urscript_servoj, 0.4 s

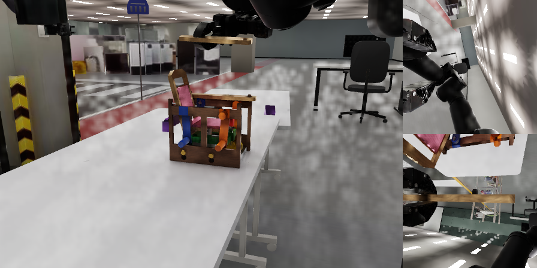R joints -51 -64 69 -104 38 -32 -8, 441 -53 327, 30 93 -21, -4 24 97, 11. L joints -48 20 -50 -117 45 23 -39, 295 -217 538, -27 -96 6, -95 25 -21, 52. Camera 174 842 318, 27 -92 -27, -96 -28 0
servoj([-0.8978, -1.1220, 1.2126, -1.8102, 0.6629, -0.5529, -0.1377]) # right
rq_move(226) # right
servoj([-0.8301, 0.3537, -0.8703, -2.0489, 0.7941, 0.3938, -0.6762]) # left
rq_move(119) # left

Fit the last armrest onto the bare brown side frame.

servoj([-0.8039, -1.0755, 1.2238, -1.8387, 0.6231, -0.4273, -0.2180]) # right
rq_move(255) # right
servoj([-0.9506, 0.3614, -0.9537, -2.0232, 0.6422, 0.3067, -0.8629]) # left
rq_move(118) # left
